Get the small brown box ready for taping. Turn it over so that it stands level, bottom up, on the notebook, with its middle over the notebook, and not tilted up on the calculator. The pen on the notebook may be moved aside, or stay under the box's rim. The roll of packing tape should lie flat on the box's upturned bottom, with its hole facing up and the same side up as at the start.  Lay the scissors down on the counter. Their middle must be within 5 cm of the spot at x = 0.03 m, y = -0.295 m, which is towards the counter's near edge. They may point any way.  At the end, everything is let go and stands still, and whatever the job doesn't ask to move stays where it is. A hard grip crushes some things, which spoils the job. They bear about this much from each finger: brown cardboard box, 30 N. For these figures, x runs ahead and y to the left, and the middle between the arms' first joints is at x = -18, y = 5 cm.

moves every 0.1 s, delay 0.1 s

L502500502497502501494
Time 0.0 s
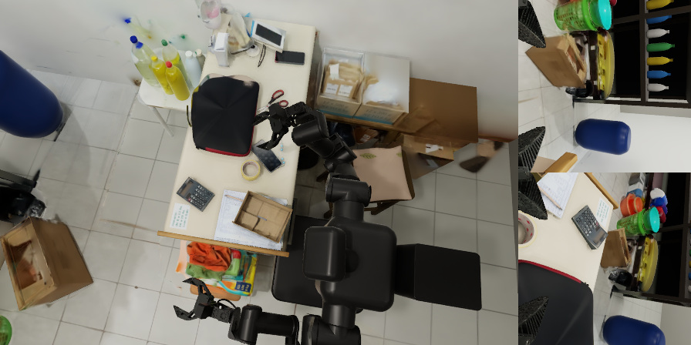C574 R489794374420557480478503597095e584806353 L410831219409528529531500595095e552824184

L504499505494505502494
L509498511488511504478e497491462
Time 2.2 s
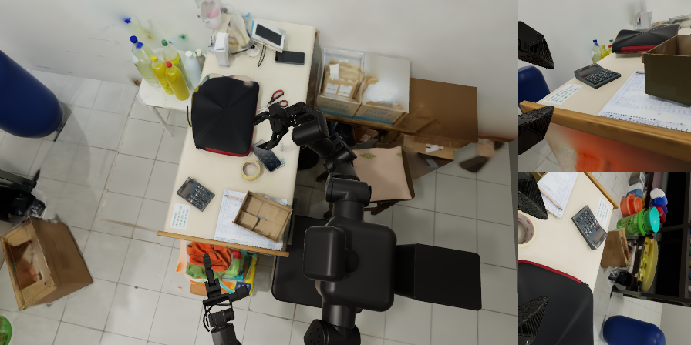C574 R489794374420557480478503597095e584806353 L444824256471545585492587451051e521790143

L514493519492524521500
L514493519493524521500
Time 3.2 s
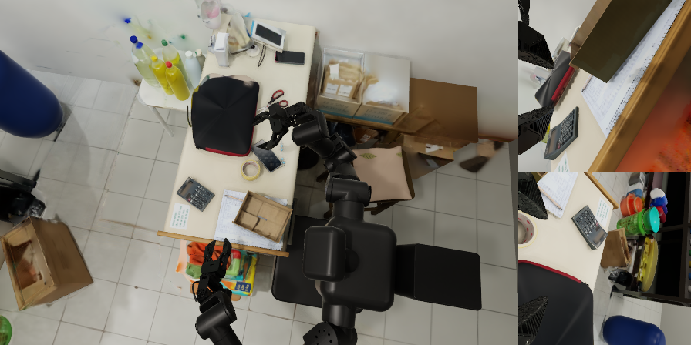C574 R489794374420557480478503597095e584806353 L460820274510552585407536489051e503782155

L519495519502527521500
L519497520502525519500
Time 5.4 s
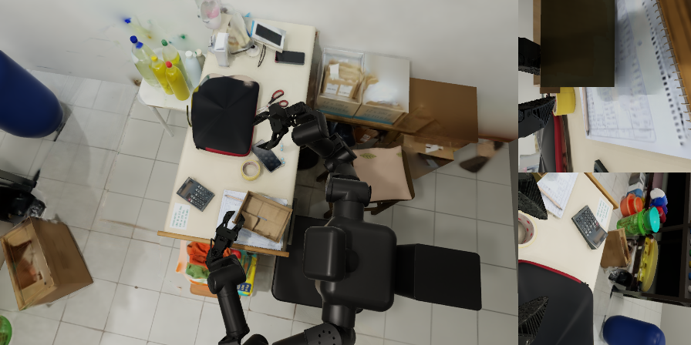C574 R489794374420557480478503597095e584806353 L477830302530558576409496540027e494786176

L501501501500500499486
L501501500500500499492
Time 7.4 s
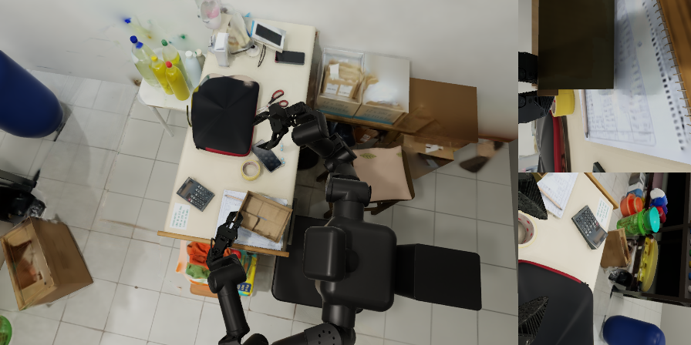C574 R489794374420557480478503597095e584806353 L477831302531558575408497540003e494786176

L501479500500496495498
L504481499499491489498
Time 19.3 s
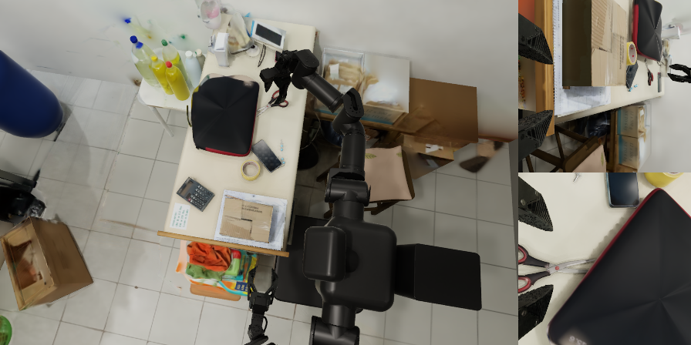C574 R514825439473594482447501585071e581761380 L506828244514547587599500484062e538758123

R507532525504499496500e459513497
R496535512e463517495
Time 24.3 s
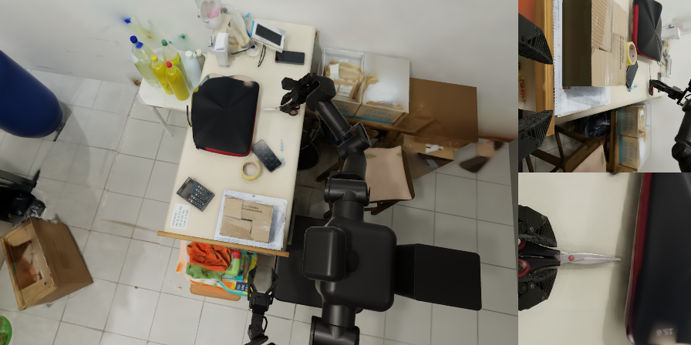C574 R528846437450587496494501600031e596793363 L506828244514547587599500484062e538758123

R502483449501491500490
R500487440501489500490e533503479
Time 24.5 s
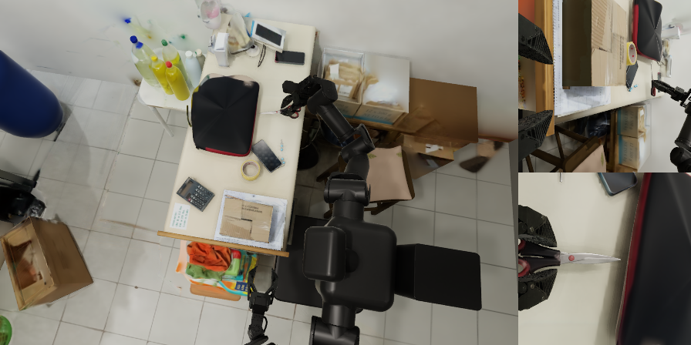C574 R528840428450586493487501599031e601794360 L506828244514547587599500484062e538758123

R501492435500487500490e535500478
R503494434500486499490
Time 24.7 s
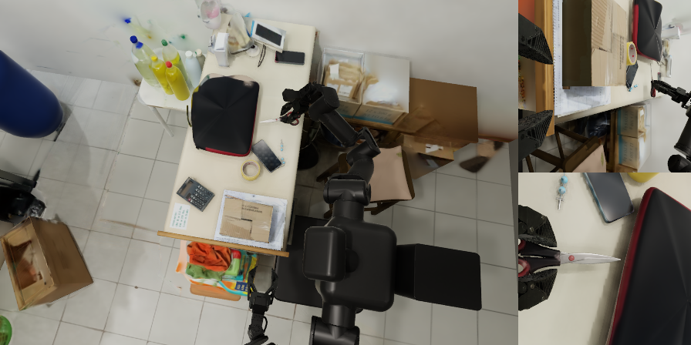C574 R527838419450586490482500598031e606796357 L506828244514547587599500484062e538758123

R502497434500486500490
R500498433500485500490
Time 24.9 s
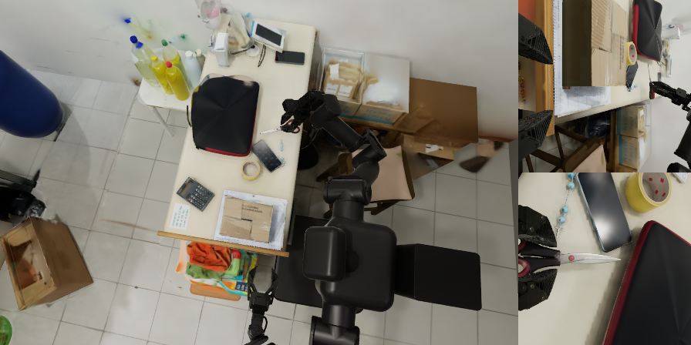C574 R528837403452586485470500595031e613796351 L506828244514547587599500484062e538758123

R500501432500485500490e527493481
R500502432500486500490e527489483
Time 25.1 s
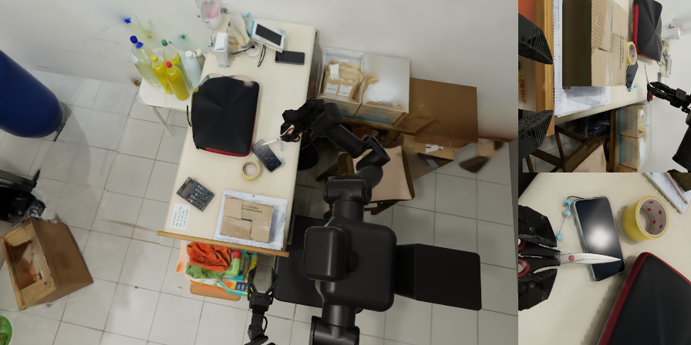C574 R527837393453586481463500593031e616797348 L506828244514547587599500484062e538758123

R504504432500488498490
R502505432500489499490
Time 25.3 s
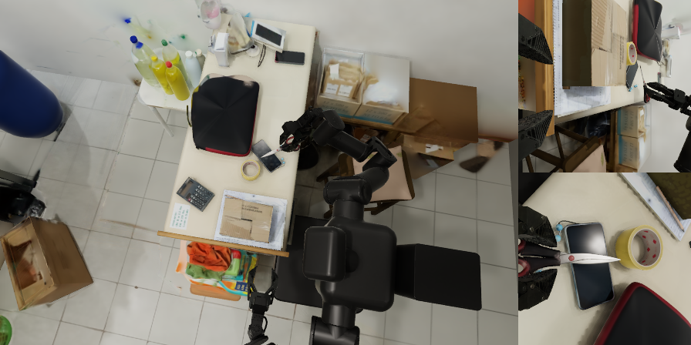C574 R527837376455586476452500588031e622795343 L506828244514547587599500484062e538758123

R500507436500490500490
R501509439499491500490
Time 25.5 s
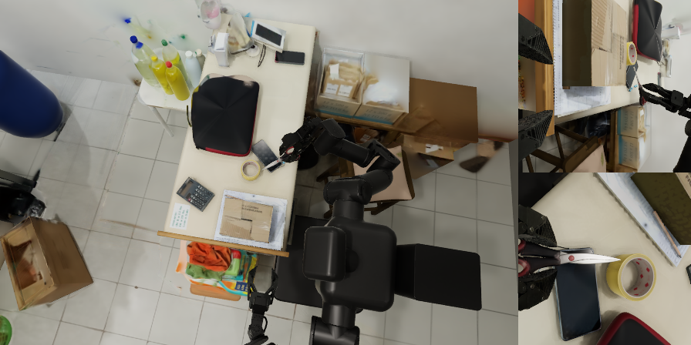C574 R527838364458587473446500584031e625794340 L506828244514547587599500484062e538758123

R501513452499494500490e512495487
R501516462500496500490e510495489
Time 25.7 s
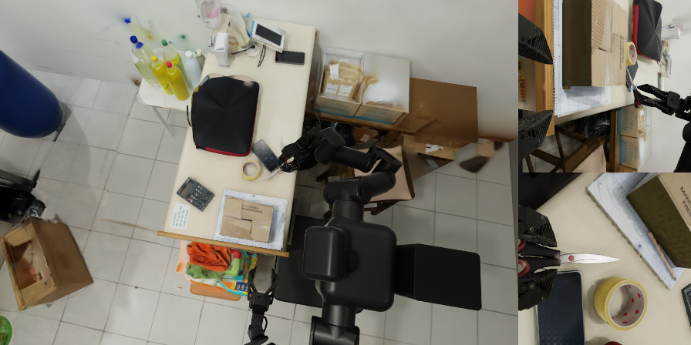C574 R527841353459586471442500582031e628794336 L506828244514547587599500484062e538758123

R502518477
R501517486
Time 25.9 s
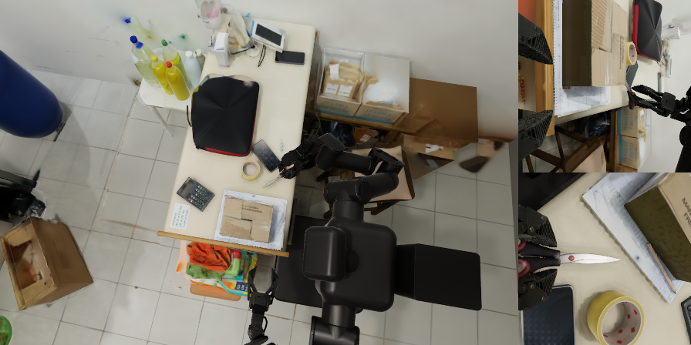C574 R527844347459586470440500580031e629793334 L506828244514547587599500484062e538758123

R501514495
R501510497
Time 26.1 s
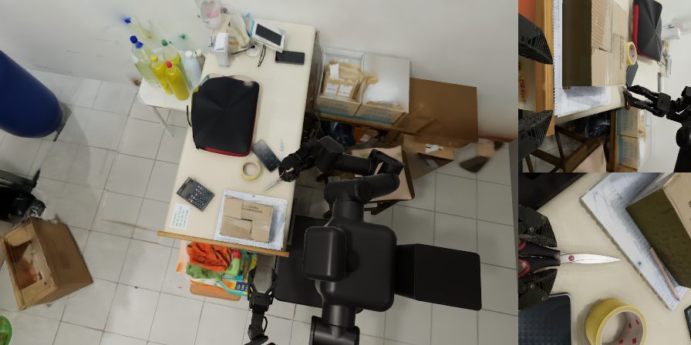C574 R527848345460586470440500580031e630793333 L506828244514547587599500484062e538758123

R500506500
R500503500
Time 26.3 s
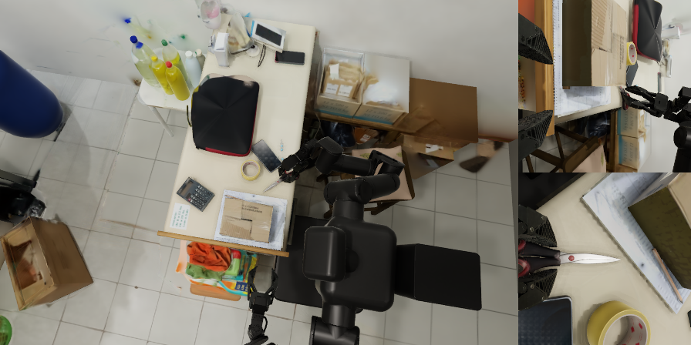C574 R527850345460586470440500580031e630794332 L506828244514547587599500484062e538758123

R500500500500499500518
R499499499500499500518
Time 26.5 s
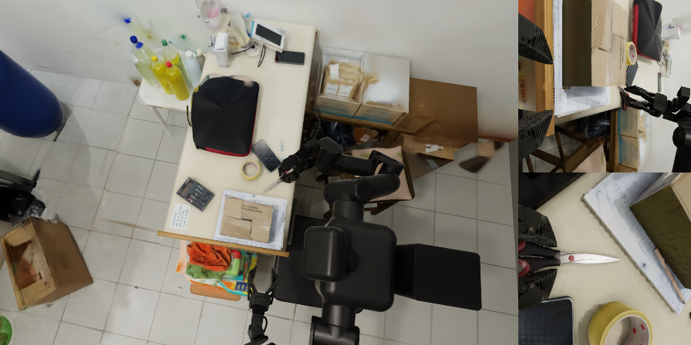C574 R527850345460587470440500580031e630794332 L506828244514547587599500484062e538758123

R499499499500499500516
R499499500500500500507
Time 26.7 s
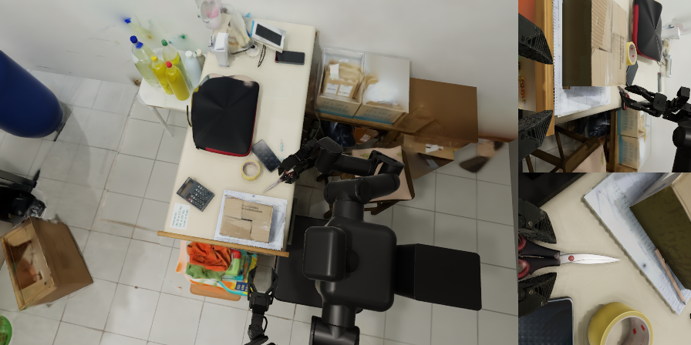C574 R527851345460587470440500580041e630794332 L506828244514547587599500484062e538758123

hold
hold
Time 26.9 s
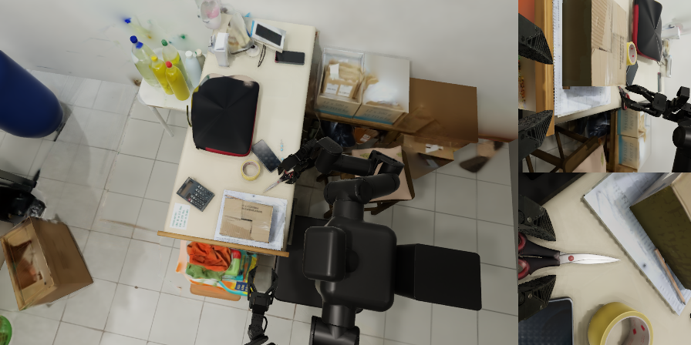C574 R527851344460587469440501580047e630794332 L506828244514547587599500484062e538758123

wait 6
R500495500
R499490500
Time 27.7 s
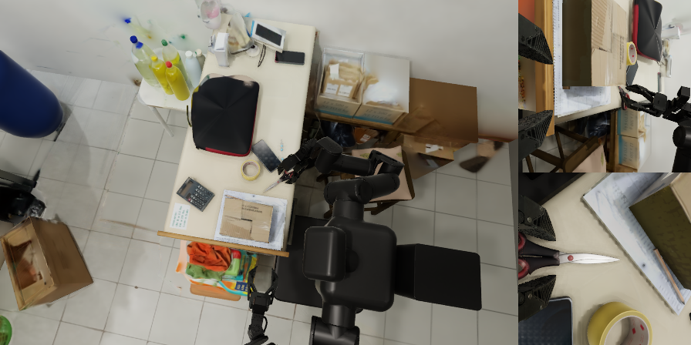C574 R527850344460587469440501580047e630794333 L506828244514547587599500484062e538758123

R491478502
R484469504
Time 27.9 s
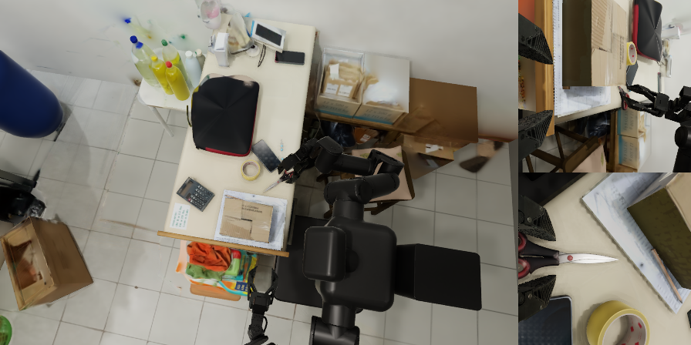C574 R527848345461587469440501580047e629794334 L506828244514547587599500484062e538758123

R468464509500495502500
R456465512500492503500
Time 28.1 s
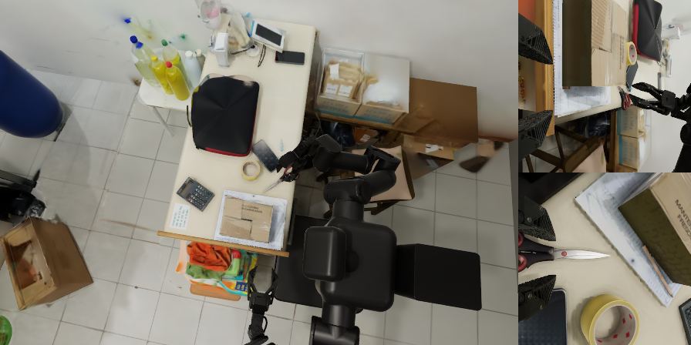C574 R523841345461587468440502580047e625794340 L506828244514547587599500484062e538758123

R445474517499485503500
R440483517498479503500
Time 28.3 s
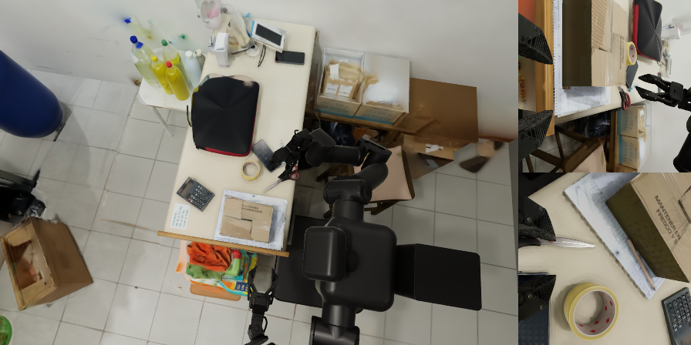C574 R517836347462586467436502577047e619795347 L506828244514547587599500484062e538758123

R438492521498476504500
R438497520498475504500e436474546
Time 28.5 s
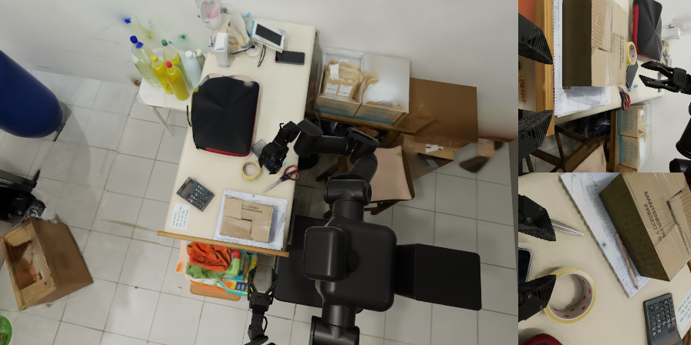C574 R503833350467584457422502563047e604793360 L506828244514547587599500484062e538758123

R445503518498481502500e442472537
R453504519500487501500
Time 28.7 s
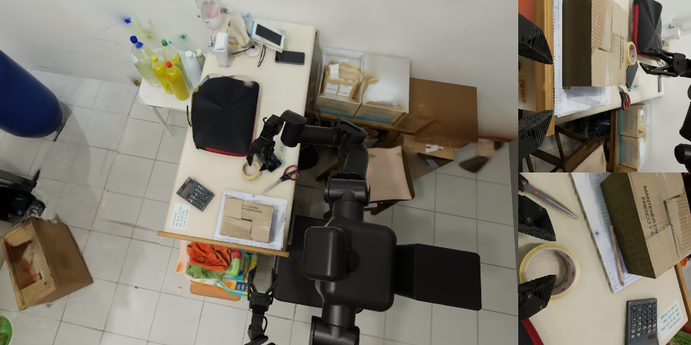C574 R492833353473582450413501549047e592789367 L506828244514547587599500484062e538758123

R468504512500494501500
R479502508
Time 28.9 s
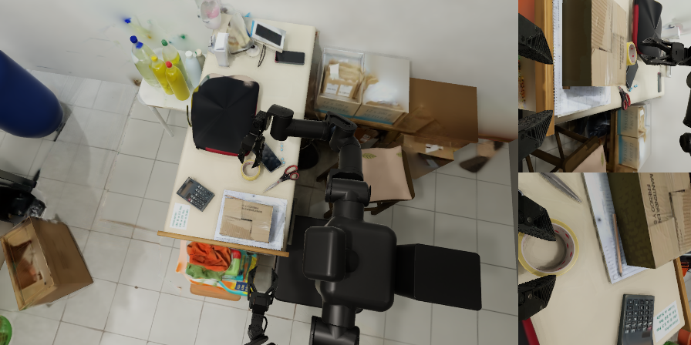C574 R484835357477582448409501542047e583785371 L506828244514547587599500484062e538758123

R490502502
R496501501e497496503
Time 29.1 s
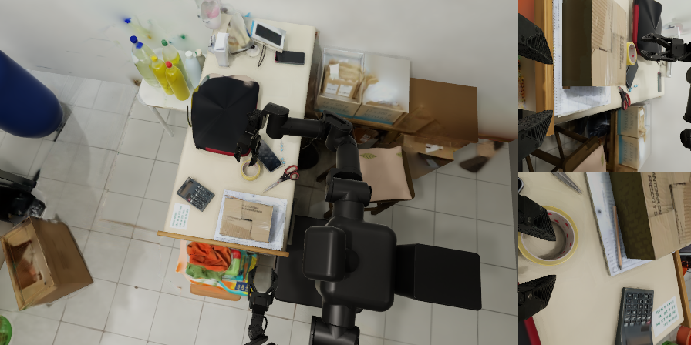C574 R481835358476582448409500541047e580785372 L506828244514547587599500484062e538758123

Re500496503
hold
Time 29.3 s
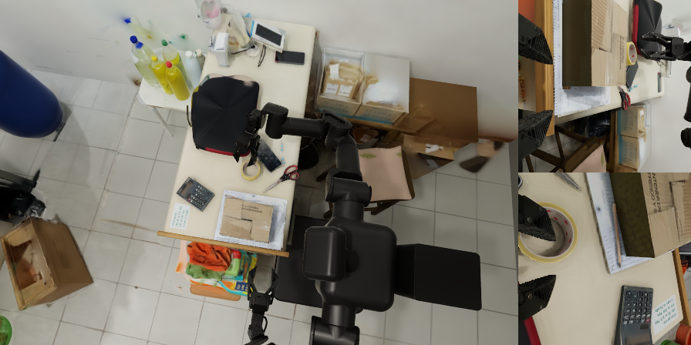C574 R480835358476582448409500541047e579784372 L506828244514547587599500484062e538758123

R501502499
R501502499
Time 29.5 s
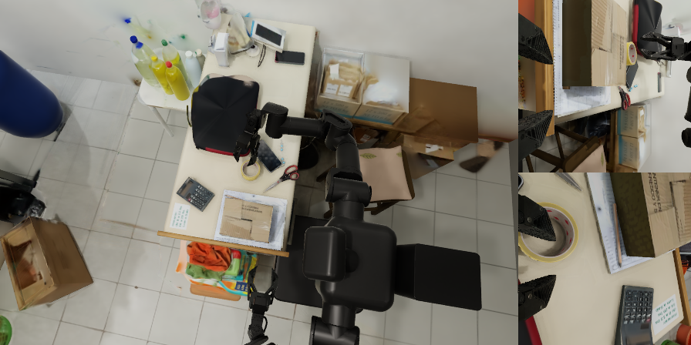C574 R480835358476582448409500541047e579784373 L506828244514547587599500484062e538758123

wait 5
R499504499
R499507499
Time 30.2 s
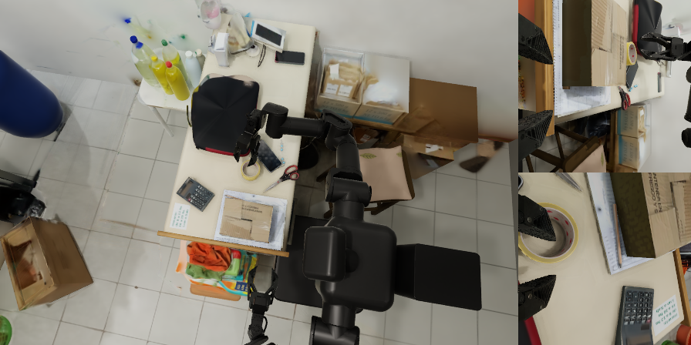C574 R480836358476582448409500541047e579784373 L506828244514547587599500484062e538758123

R498514499500500500492
R497519499500500500492
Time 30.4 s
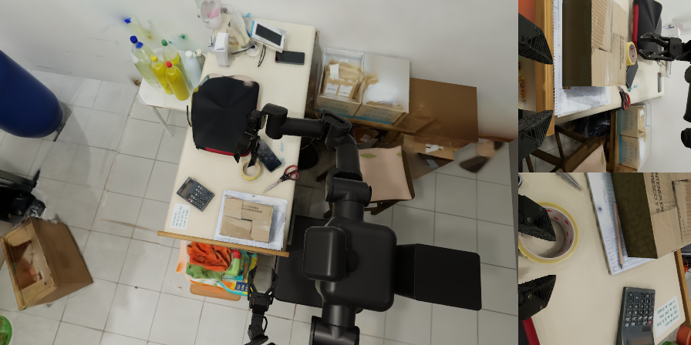C574 R480837357476582448409500541047e579784372 L506828244514547587599500484062e538758123

R498521497500500500487
R498518496500500500491
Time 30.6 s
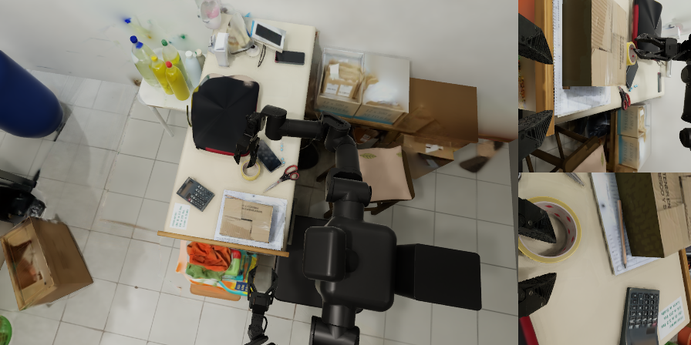C574 R479842357476582448409500541041e579786371 L506828244514547587599500484062e538758123

R498513497500500500492
R498508498500500500495
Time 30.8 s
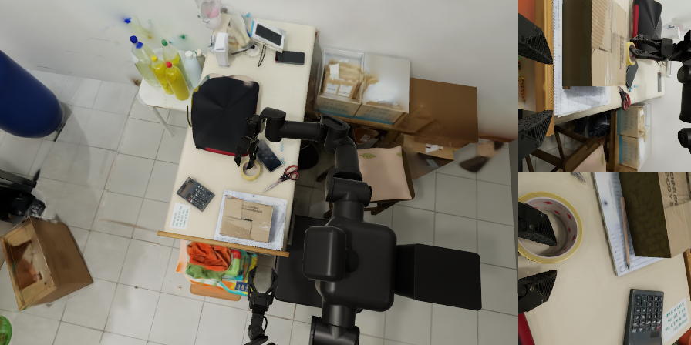C574 R479845356477582448409500541035e578787371 L506828244514547587599500484062e538758123

R499503500500500500467
R499501501500500500469
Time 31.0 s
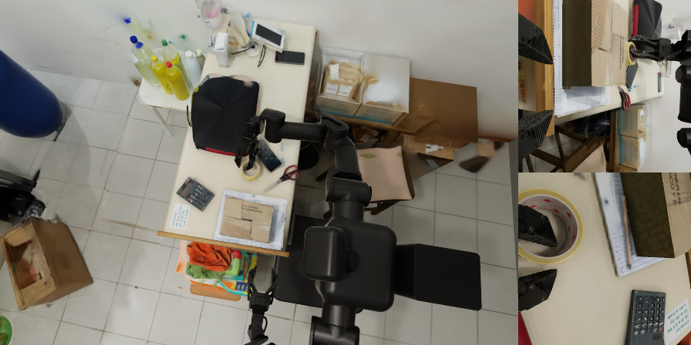C574 R479846356477582447409501541028e578788370 L506828244514547587599500484062e538758123

R499500501500500500478
R500500500500500500488
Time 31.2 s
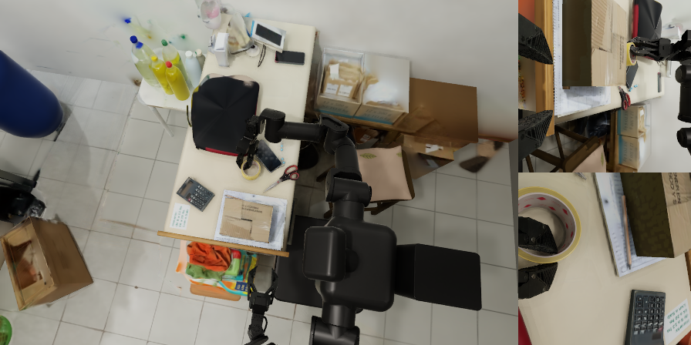C574 R479846356477582447409501541013e578788370 L506828244514547587599500484062e538758123

R500500500500500500488
R500500500500500500488
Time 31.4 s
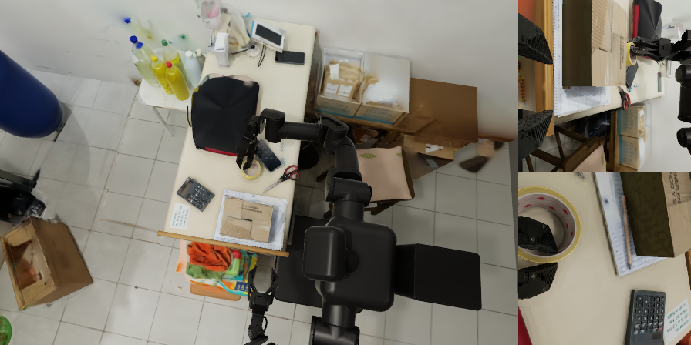C574 R479846356477582447409501541014e578788370 L506828244514547587599500484062e538758123

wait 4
R500495500
R500490500
R499477496
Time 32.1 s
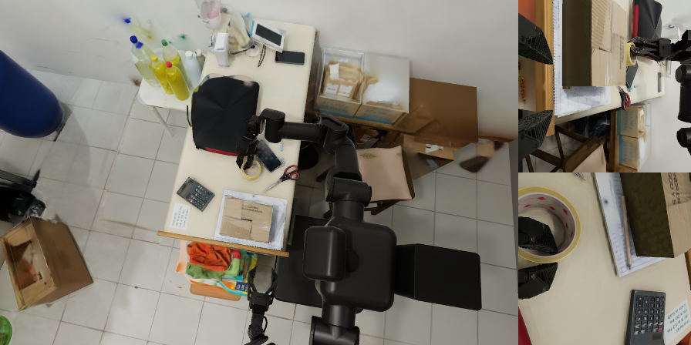C574 R479846356477582447409501541014e578788370 L506828244514547587599500484062e538758123

R498467492501498501490
R497459480501496501490
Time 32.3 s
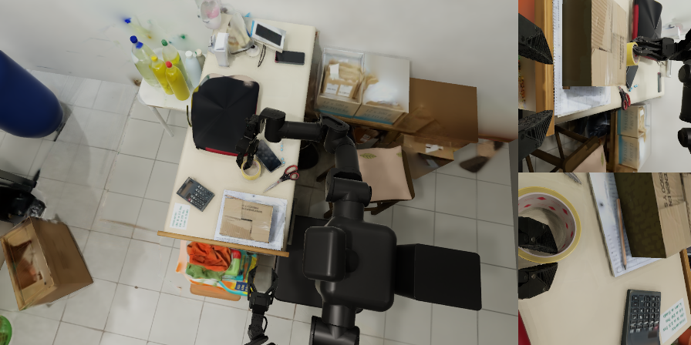C574 R479841355477582447409501541014e578786371 L506828244514547587599500484062e538758123

R497455471500495501490
R496453460500493502490
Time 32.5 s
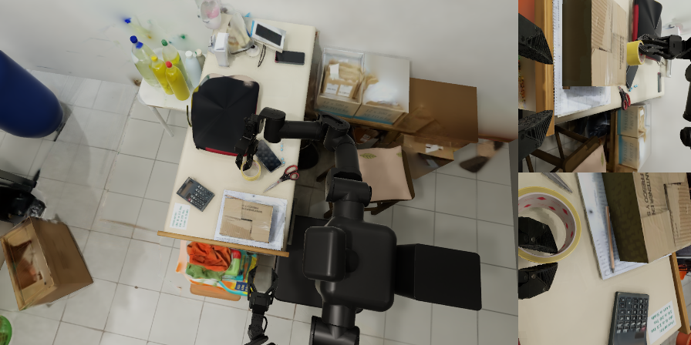C574 R479834350479582446408502539014e577784372 L506828244514547587599500484062e538758123

R495455454501492502490e484483508
R495464447501491501490e478485506
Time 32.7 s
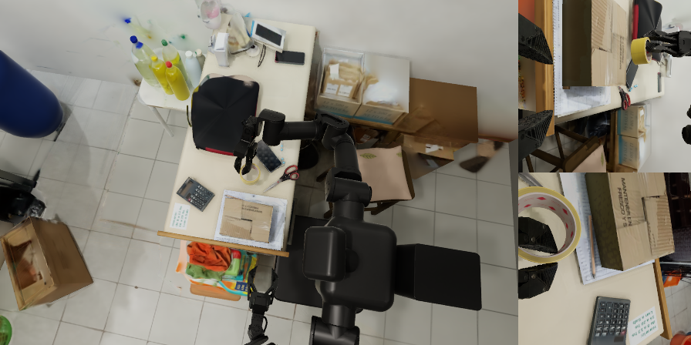C574 R479825342481581445406502535014e575782373 L506828244514547587599500484062e538758123

R495471446501490501490
R495480440500489502490
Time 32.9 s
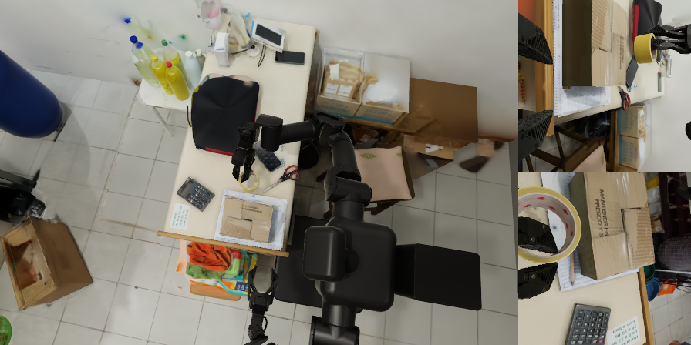C574 R478820331484582445404502530014e571780374 L506828244514547587599500484062e538758123

R494487436500488502490
R495493435500488501490
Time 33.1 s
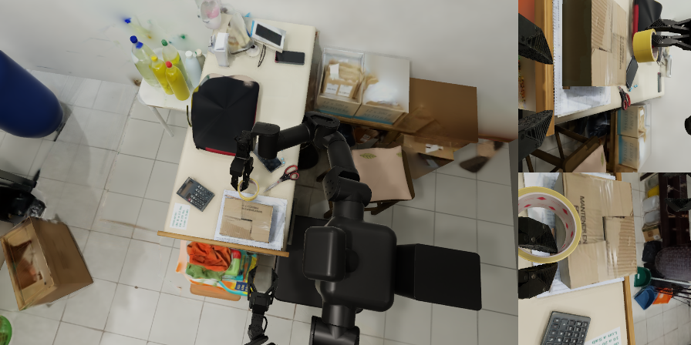C574 R477817320488582444403501523014e564781373 L506828244514547587599500484062e538758123

R495494436500489501490e460504486
R495498445500491502490e467503487
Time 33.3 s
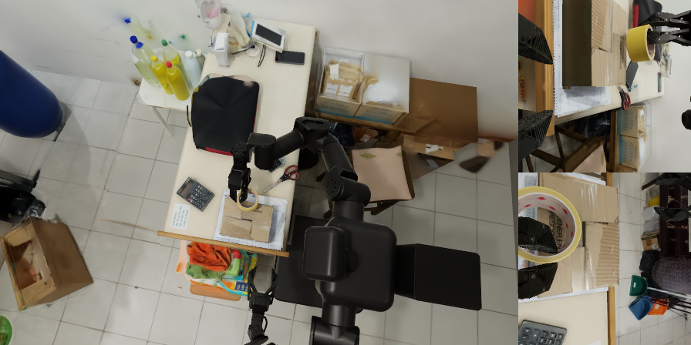C574 R477817307492582443401502515014e557783370 L506828244514547587599500484062e538758123

R496502454500493502490
R497507469500496501490
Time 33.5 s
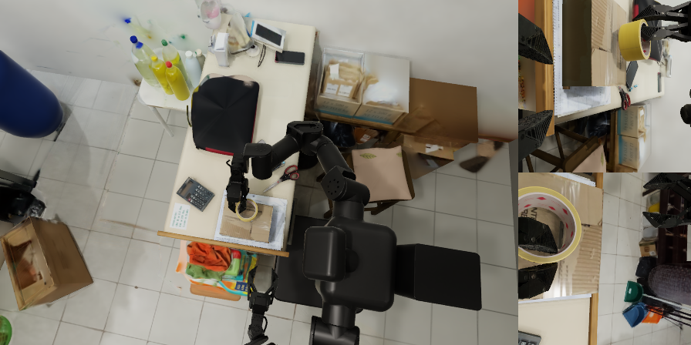C574 R476817297495582443401501510014e551784367 L506828244514547587599500484062e538758123

R499509478
R499509490
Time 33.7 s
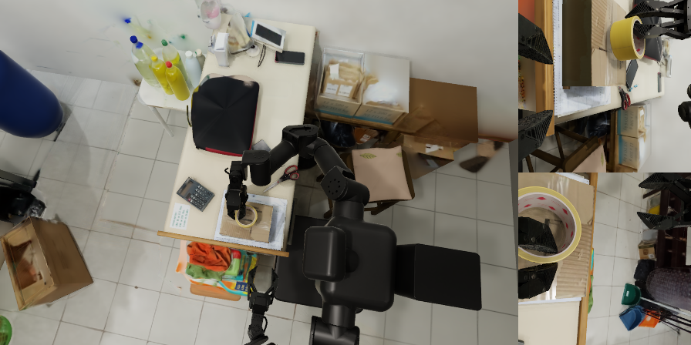C574 R476818292496582443400500508014e548785365 L506828244514547587599500484062e538758123

R500508496
R500505500
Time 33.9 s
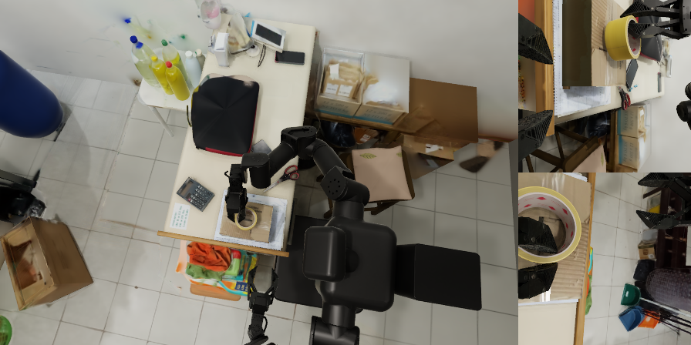C574 R475821289496582443400500507014e547787364 L506828244514547587599500484062e538758123

R500504500
hold
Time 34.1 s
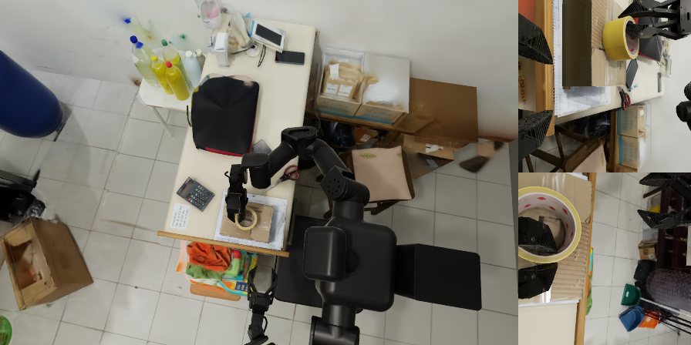C574 R475822289496582443400500507014e548787364 L506828244514547587599500484062e538758123

hold
hold
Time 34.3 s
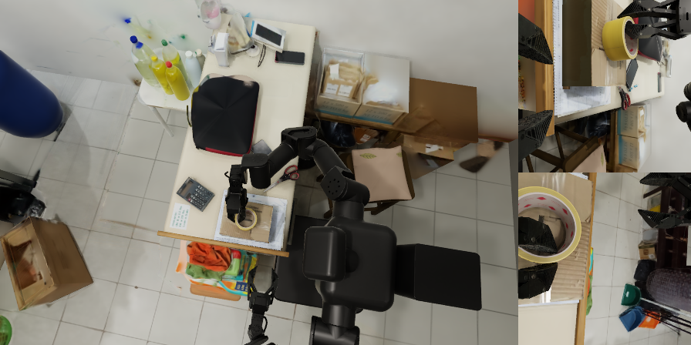C574 R475822289496582443400500507014e548787364 L506828244514547587599500484062e538758123

hold
R500500500500500500518
R500500500500500500518
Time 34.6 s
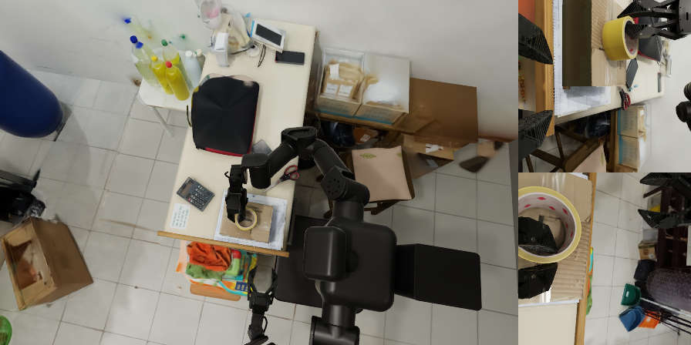C574 R475822289496582443400500507014e548787364 L506828244514547587599500484062e538758123

R500500500500500500515
R500500500500500500507
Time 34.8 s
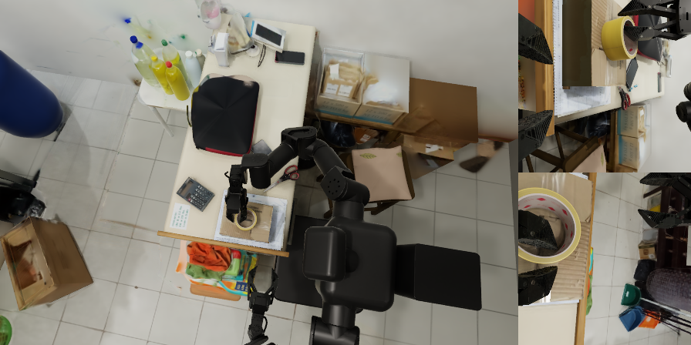C574 R475822289496582443400500507026e548787364 L506828244514547587599500484062e538758123

hold
hold
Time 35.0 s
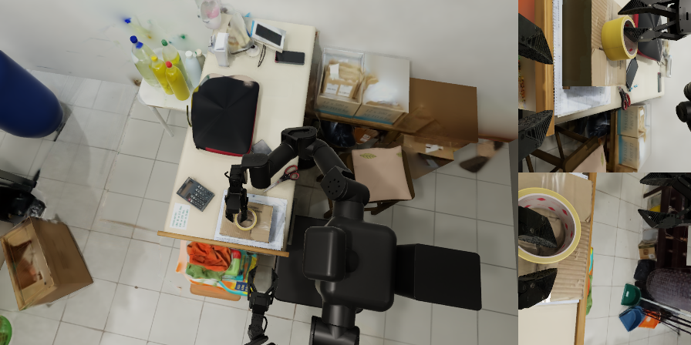C574 R475822289496582443400500507030e548787364 L506828244514547587599500484062e538758123

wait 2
R500495501
R500491501
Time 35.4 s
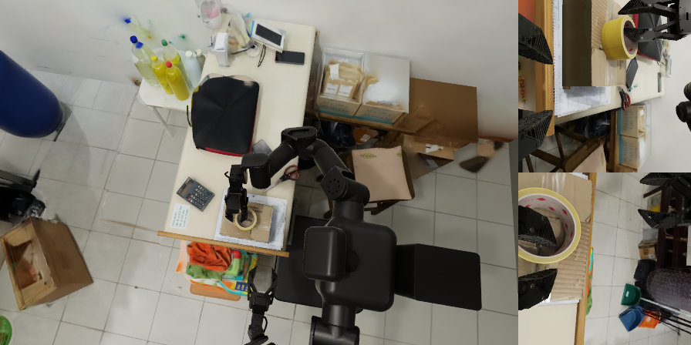C574 R475822289496582443400500507030e548787364 L506828244514547587599500484062e538758123

R501480506500500500506
R501472510500500500506
